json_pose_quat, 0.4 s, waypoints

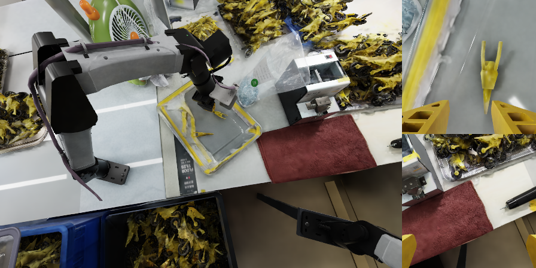R 280 -443 303, 47 -1 -88, 0 -100 1, 94. L 327 43 49, -4 -34 -94, -96 29 -6, 35. Camera 78 2 540, 24 13 -96, 23 -97 -7
{"right": {"position": [0.280, -0.443, 0.303], "rotation": [0.005, 0.970, 0.001, 0.241], "gripper": 0.094}, "left": {"position": [0.327, 0.043, 0.049], "rotation": [0.120, 0.583, -0.793, 0.126], "gripper": 0.035}}

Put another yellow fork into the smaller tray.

{"right": {"rotation": [0.005, 0.970, 0.001, 0.242]}, "left": {"position": [0.312, 0.040, 0.058], "rotation": [0.124, 0.587, -0.790, 0.128], "gripper": 0.036}}
